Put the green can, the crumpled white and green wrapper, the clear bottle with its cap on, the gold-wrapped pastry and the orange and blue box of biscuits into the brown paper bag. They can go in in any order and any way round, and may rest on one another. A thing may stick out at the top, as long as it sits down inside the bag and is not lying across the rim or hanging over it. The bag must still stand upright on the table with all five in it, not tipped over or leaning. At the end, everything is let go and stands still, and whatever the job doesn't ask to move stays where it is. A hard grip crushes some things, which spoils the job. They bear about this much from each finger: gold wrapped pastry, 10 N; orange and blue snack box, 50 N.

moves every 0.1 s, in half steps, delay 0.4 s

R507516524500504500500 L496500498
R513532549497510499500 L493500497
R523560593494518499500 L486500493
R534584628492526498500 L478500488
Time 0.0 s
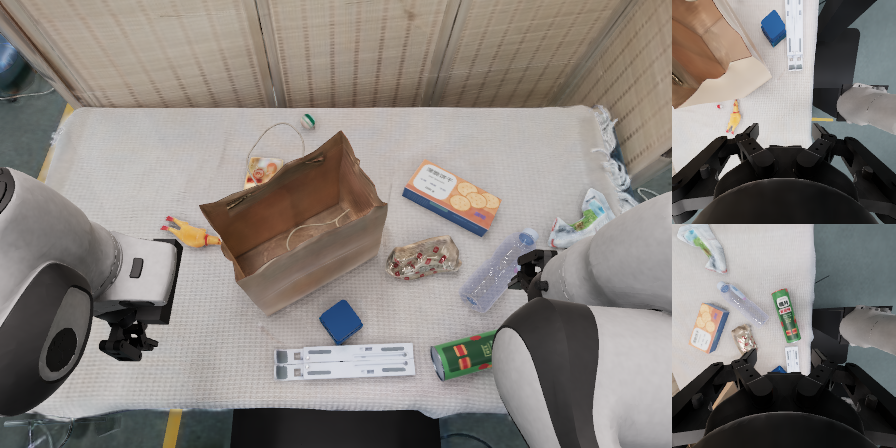C567 R562646275499600500493500400085e555561159 L436648279501600496498496400085e431561163

R541602653489530498500 L466500482
R544614668486532497500 L456500477
R544618675485534496500 L449502469
R543618678485534496500 L447504463
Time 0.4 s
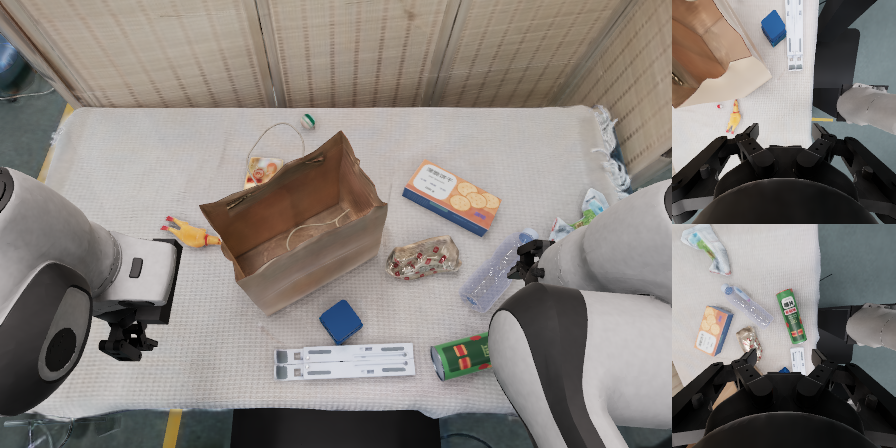C567 R564650284499600502487501401085e555558169 L435648279502600496498496400085e431561163

R544616679487532494500 L447504460
R544614679488532496500 L448504458
R544612679489532495500 L449504459
R546612678489532495500 L452504460
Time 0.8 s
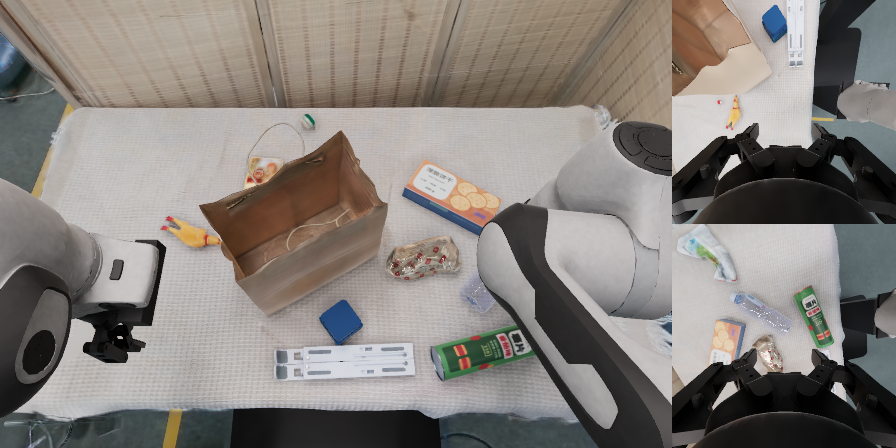C567 R570665306500600497471497404085e558554199 L430647278502600497499497400085e431562161

R544622668491532494500 L456504462
R544634653491530494500 L462504465
R533630608492522496500 L470506469
R524624568492512496500 L477506472
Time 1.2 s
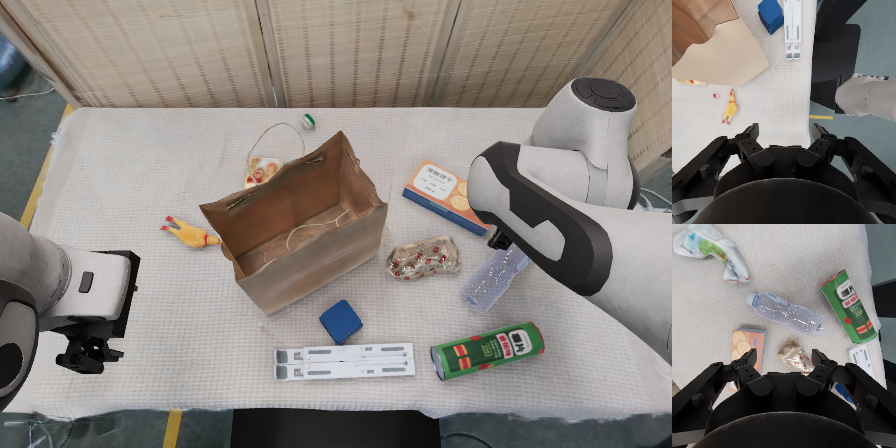C567 R576680330500600493457493410085e561562229 L423647274502600497499497400085e431564158

R514582539493508497500 L483506475
R509544525 L487506477
R508512519 L490506481
R506498513 L491506482
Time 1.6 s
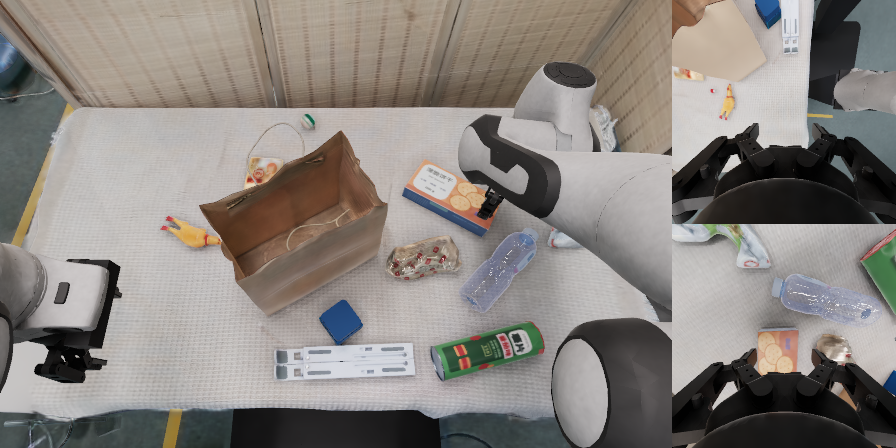C567 R580699346500599489447491416085e564575250 L419647272502600497499497400085e432565156

R506496506 L491504482
R506500501 L492504484
R505502497 L495502489
R502502496 L498500494
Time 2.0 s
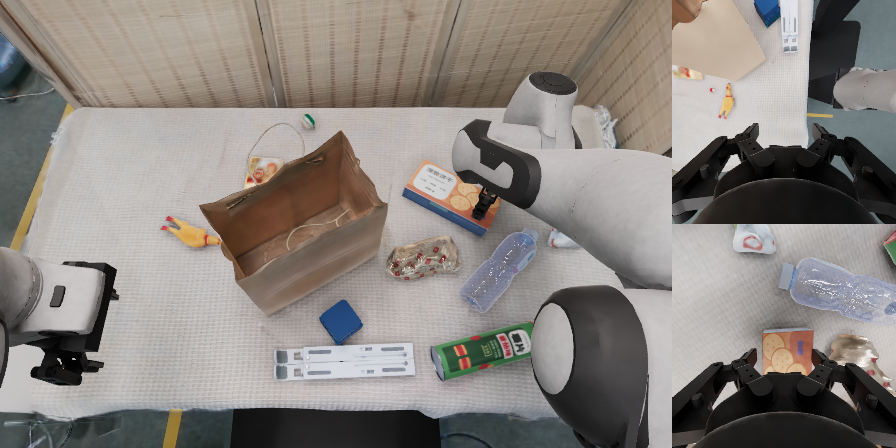C567 R581705349500599488446490416085e565581255 L418647272502600497499497400085e432565155

R502502496
hold
hold
hold
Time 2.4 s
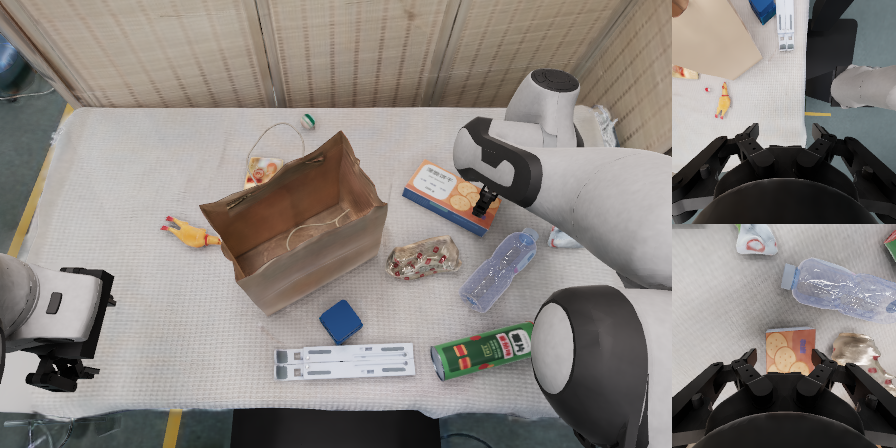C567 R581704350500599489445491417085e565581255 L417648270501600496498496400085e432566154

hold
hold
R503500491502498499500
R508500483
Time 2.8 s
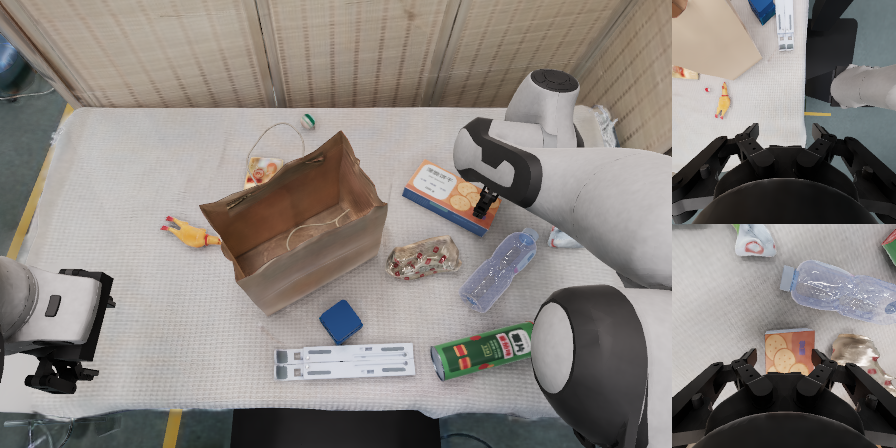C567 R581704349501599488445490417085e565581255 L417648269501600496498496400085e432566154

R509500477
R508500476
R506504477
R506506479
R505510482504496502500
R504510485506496501500
R502510489506496501500
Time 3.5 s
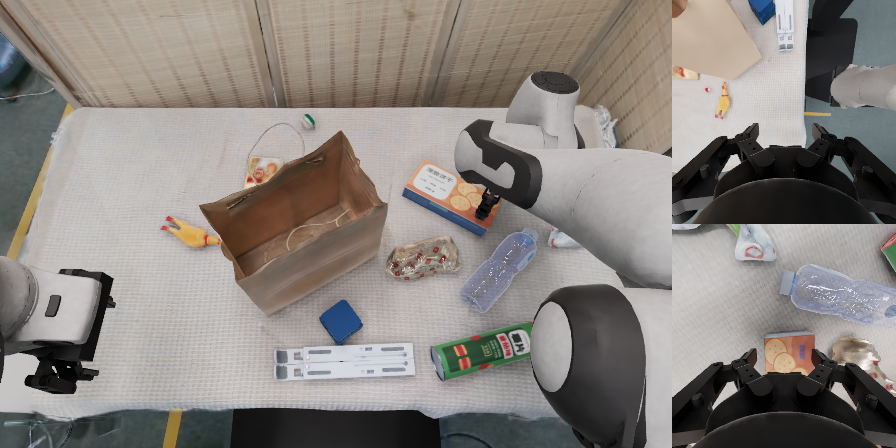C567 R583705348501599487445490417085e565581256 L417648269501600496498496400085e432566154

R502508492506496501500
R501504494506496501500
R501504494507496503500
R502502496507496503500
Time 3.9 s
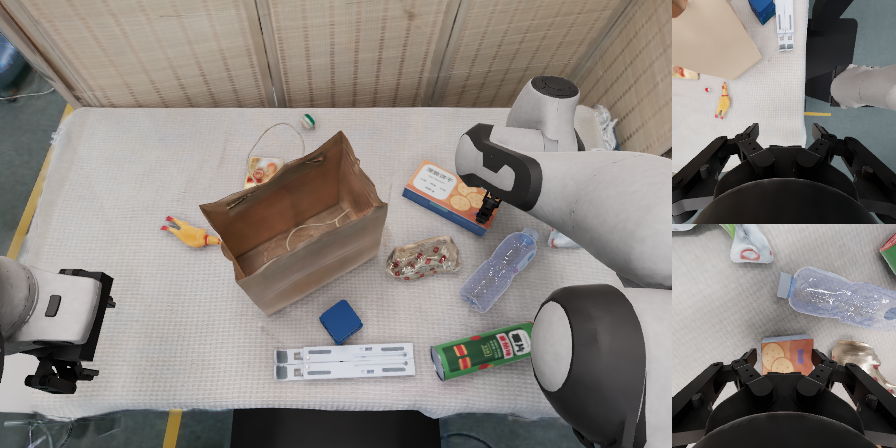C567 R583707346502599486444489418085e565581256 L417648269501600496498496400085e432566154

R501502494507496503500
R501502494506496501500
R502500492504496502500
R500498493
R500494493
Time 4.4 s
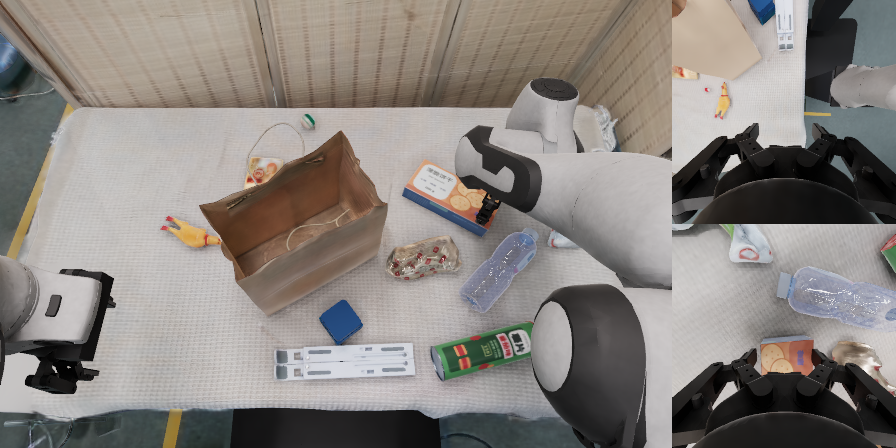C567 R583707347502599487444490417085e565581255 L417648269501600496498496400085e432566154

R498494494
R498496497
R496498501
R492498503
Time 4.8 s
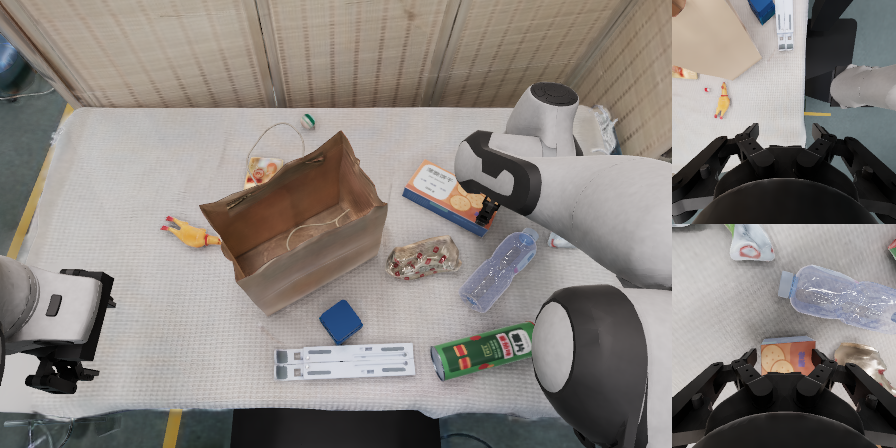C567 R584708346502599488446491416085e565581255 L417648269501600496498496400085e432566154

R493500504
R495500503
hold
hold
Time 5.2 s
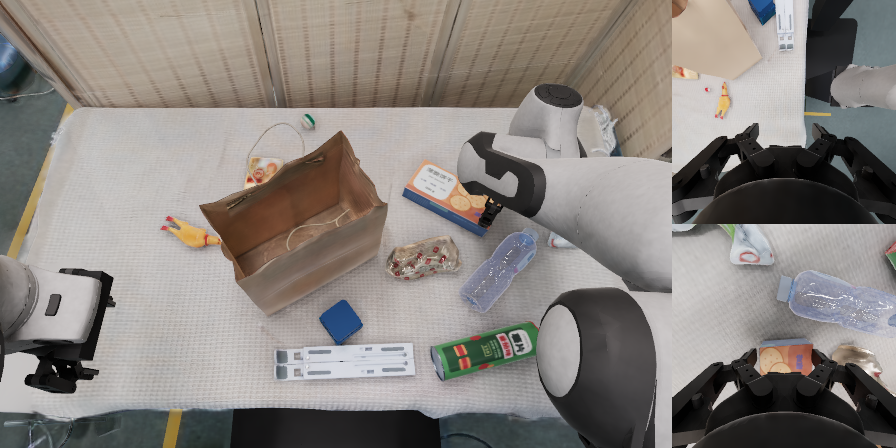C567 R584707345502599488446491416085e566580254 L417648270501600496498496400085e432566154

R498502497
R494504492
R493504490
R493502490
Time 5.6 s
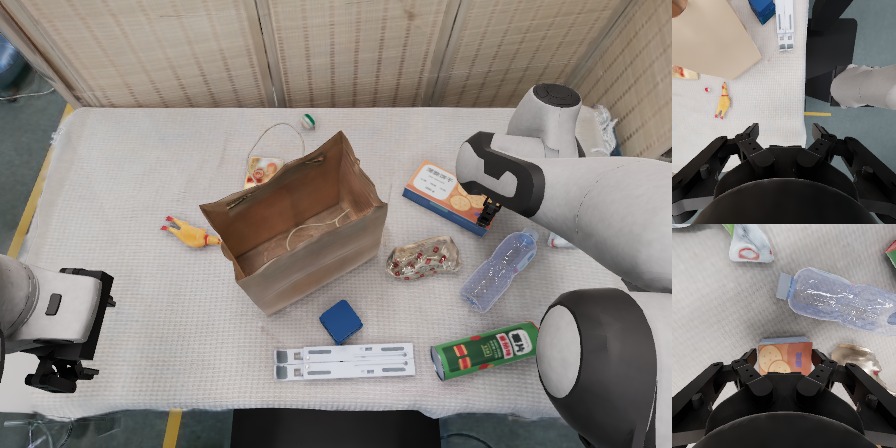C567 R583708345501599488446491416085e566580254 L417648270501600496498496400085e432566154

R496500493
R497498495
R495498496
R495500496
R496500498
hold
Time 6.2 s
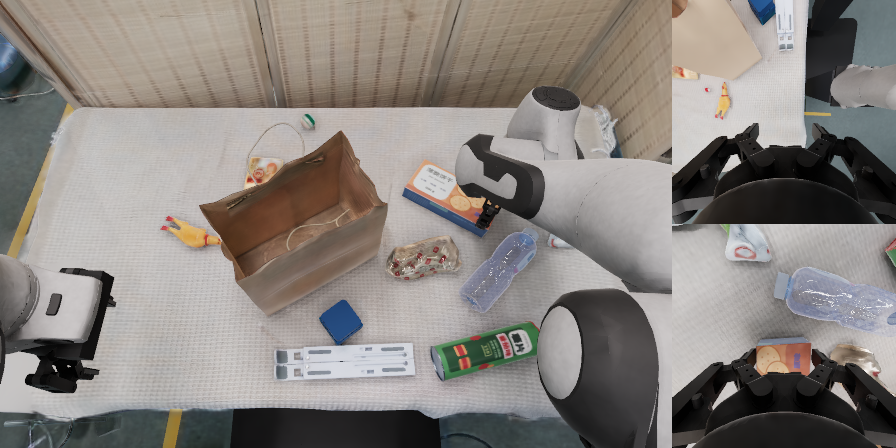C567 R583708344501599488446491416085e566580254 L417648270501600496498496400085e432566154

hold
R499506498
R499510498
R498516497
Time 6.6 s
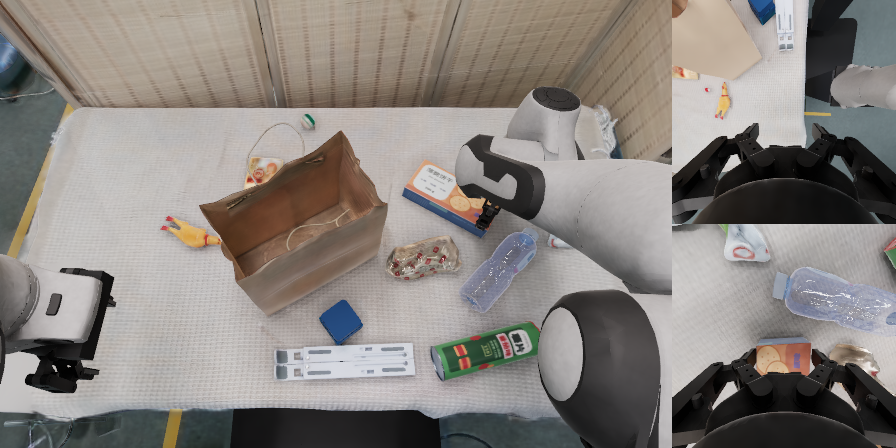C567 R583708344501599488446491416085e566579254 L417648270501600496498496400085e432566154

R497520499
R497520499
R498518501
R499516503
R499514503
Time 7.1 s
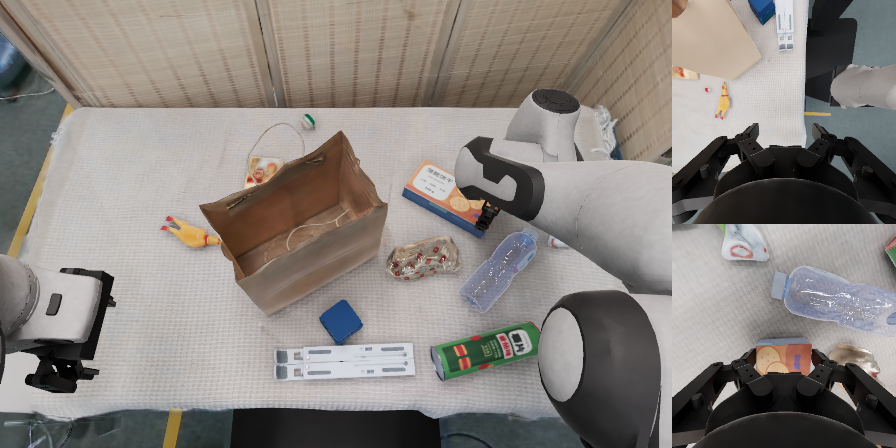C567 R583709344501599489446491416085e566579254 L417648270501600496498496400085e432566154

R501512504
R501512504
R501512504
R501512504
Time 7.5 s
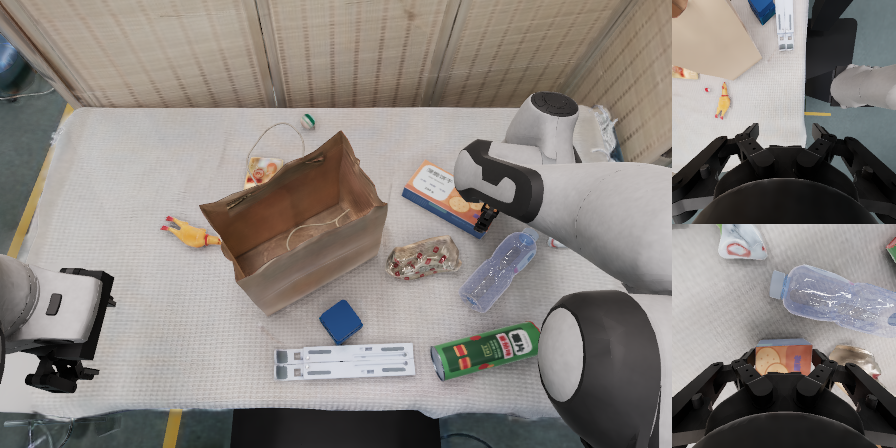C567 R582709343501599489446491416085e566579254 L417648270501600496498496400085e432566154

R501510504
R501508504
R501506504
R499504506
R501502504
R501502504
R501500504
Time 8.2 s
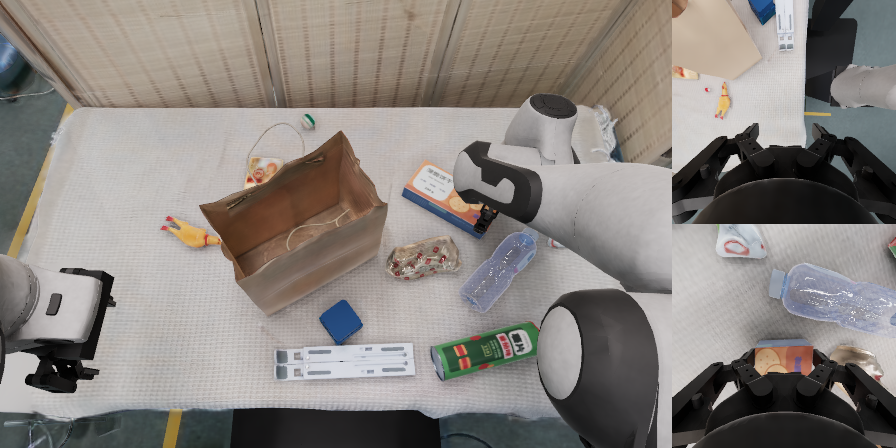C567 R582710343501599489446491416085e566580254 L417648270501600496498496400085e432566154

R501498504
R502498503
R502496503
R503496501
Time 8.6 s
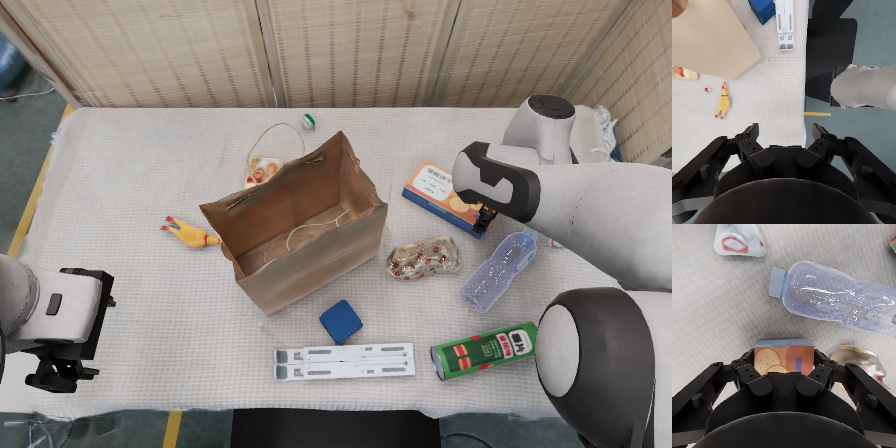C567 R582711343501599488446491416085e566580255 L417648270501600496498496400085e432566154

R503494498
R503494498
R502494496
R502496496
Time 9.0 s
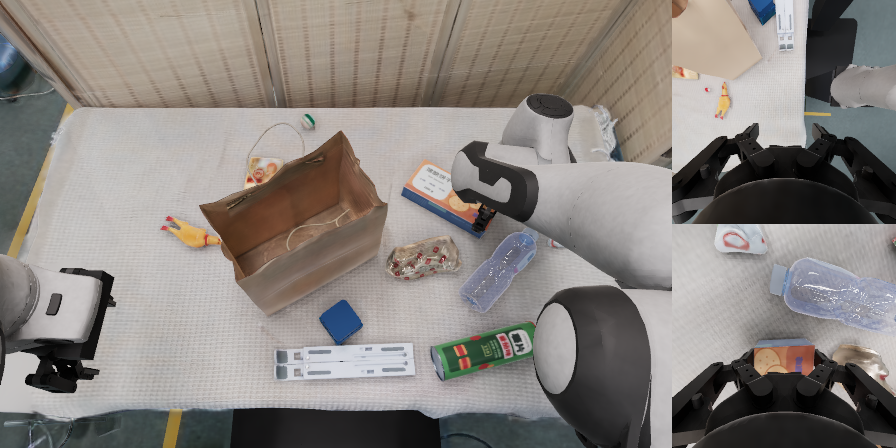C567 R582711344501599489446491416085e565581255 L417648270501600496498496400085e432566154

R502496496
R499496496
R499496496
R499496496
R499496496500500500460
R501496497500500500460
R499498496500500500460
R499502496500500500460
R499502498500500500460
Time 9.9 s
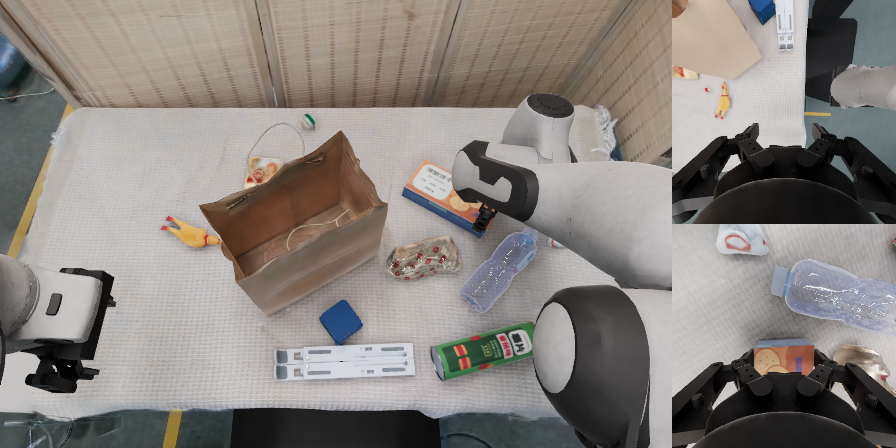C567 R582711344501599489446491416082e565581255 L417648270501600496498496400085e432566154

R499502498500500500460
hold
hold
hold
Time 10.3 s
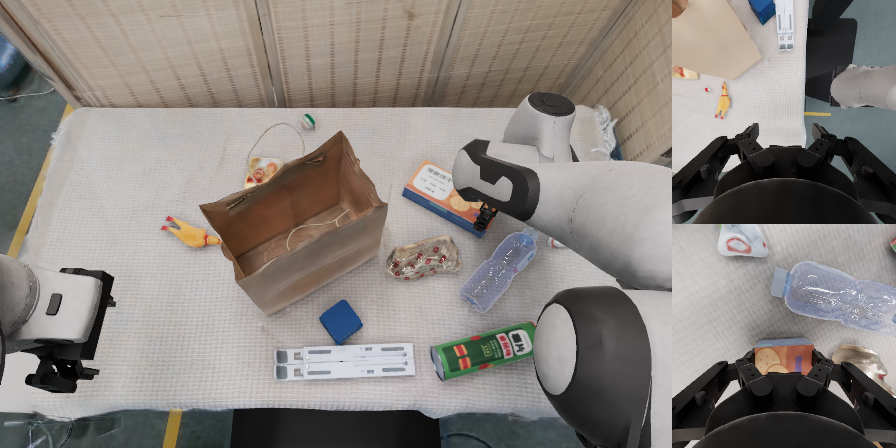C567 R583711344501599488446491416078e565580255 L417648270501600496498496400085e432566154

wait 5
R494474499
R492446498
R483394497
R478350495
R474316493
R473300492
R473300489
R475306490
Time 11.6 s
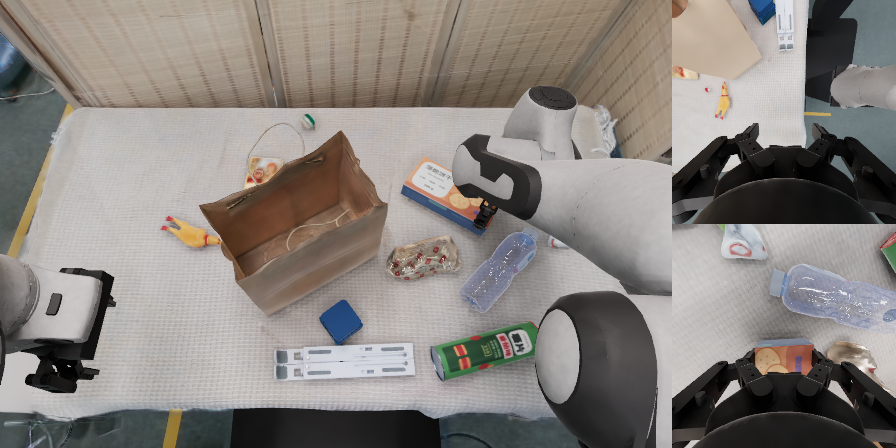C567 R581702344501599488446490416078e564576251 L417648270501600496498496400085e432566154

R476312492
R476318497
R460324498
R446330498
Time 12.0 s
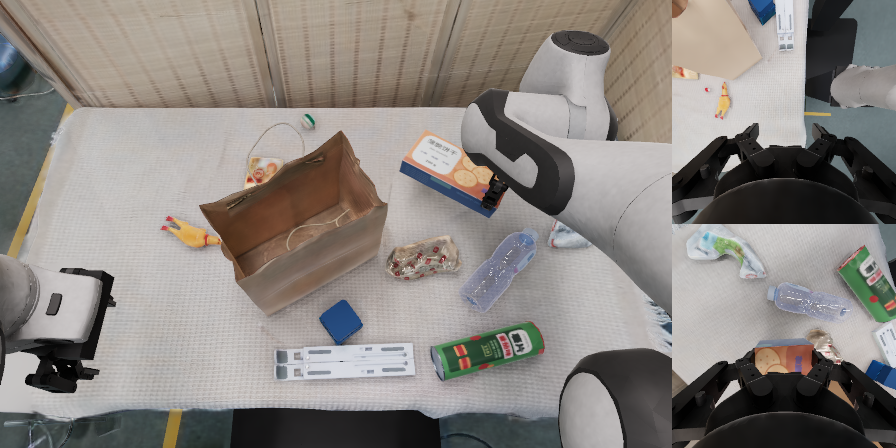C567 R576673343501599488446491416078e562567240 L417648270501600496498496400085e432566154

R417358495503480501490
R396386495504458499490
R371426489504436499490
R358454484506422498490
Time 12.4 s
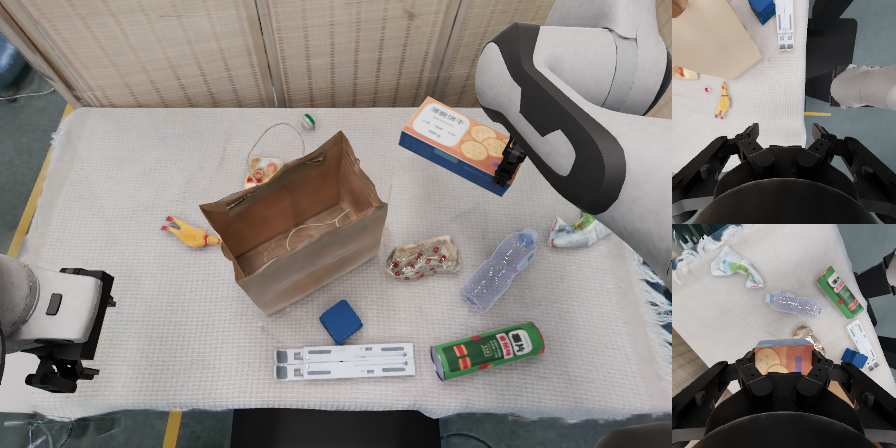C567 R570647341501599488446491416078e559561231 L417648270501600496498496400085e432566154

R348478481505416497490
R348492476507414496490
R348498476509412496490
R347500479512412497490
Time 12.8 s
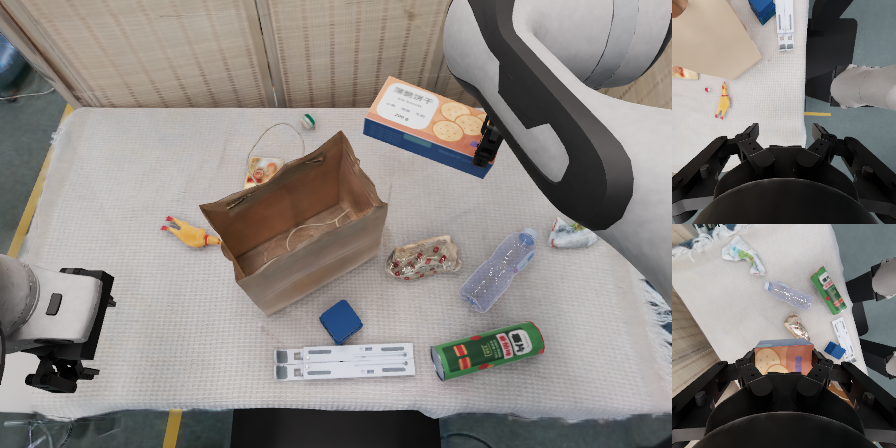C567 R550633340502600492468493406078e555559226 L417648270501600496498496400085e432566154

R351498481512412497490
R353498484513414498490
R378496490511432498490
R404496496511450498490
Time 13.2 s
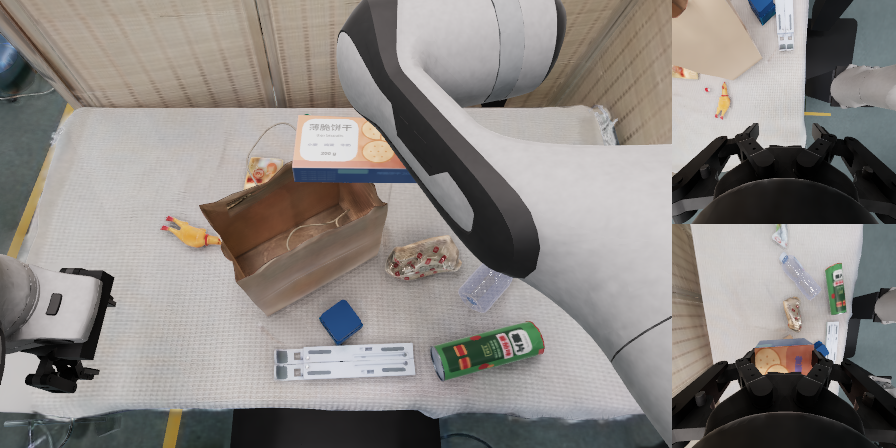C567 R523633335505600495509494401078e551558223 L417648270501600496498496400085e432566154

R449494507509470499490
R482496517506482498490
R505498523506488498490
R511498524504492499490
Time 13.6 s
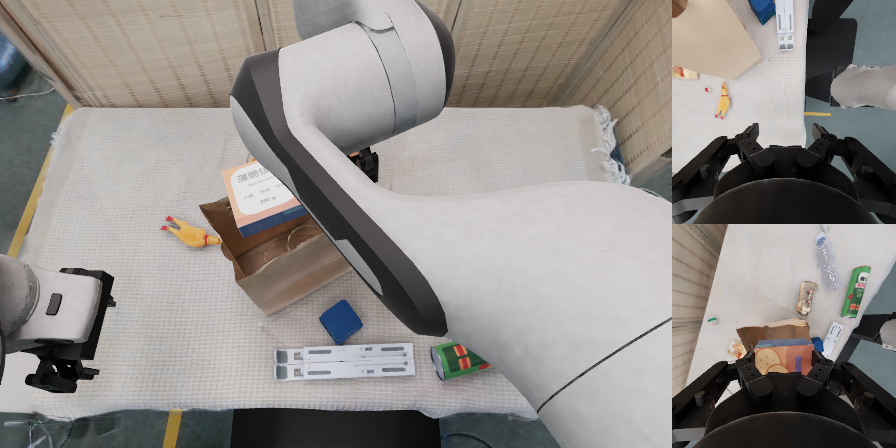C567 R500633330506600500543498410078e547558222 L417648270501600496498496400085e432566154

R508496523504492499490
R508496523504494499490
R508496519504494499490
R503496515
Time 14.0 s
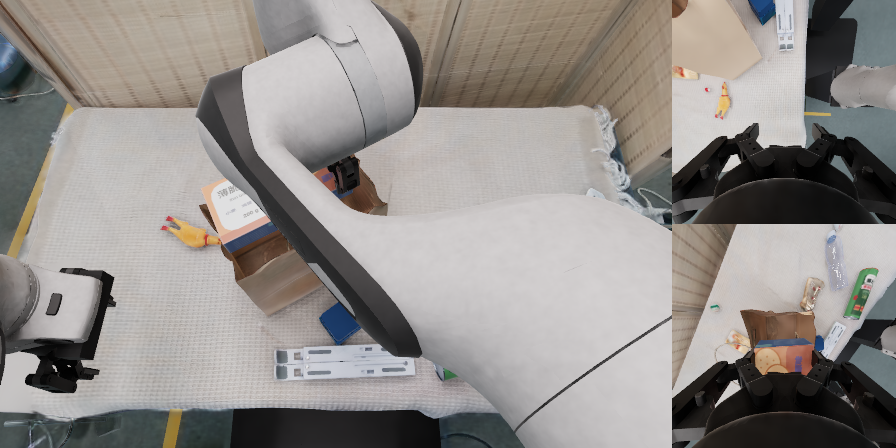C567 R497633329506600501547498412078e546558221 L417648270501600496498496400085e432566154

R498496508
R495496503
R494498502
R496498501
